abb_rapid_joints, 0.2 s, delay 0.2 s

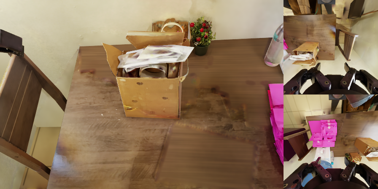R joints 44 -126 110 -94 -70 -40, 378 -373 431, 48 1 -88, 1 100 2, 87. L joints 73 -127 111 -103 -82 -16, 371 375 444, 51 0 -86, -2 100 -2, 87. Camera 4 9 814, 57 13 -81, 8 -99 -10
T_ROB_R: MoveAbsJ [44.1,-125.6,110.0,-94.4,-69.9,-40.2], vmax, fine, tool0;
T_ROB_R: g_MoveTo 87.2;
T_ROB_L: MoveAbsJ [73.1,-127.4,111.3,-103.0,-81.8,-15.6], vmax, fine, tool0;
T_ROB_L: g_MoveTo 87.1;

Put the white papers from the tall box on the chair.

T_ROB_L: MoveAbsJ [71.2,-124.0,109.2,-102.4,-82.2,-23.6], vmax, fine, tool0;
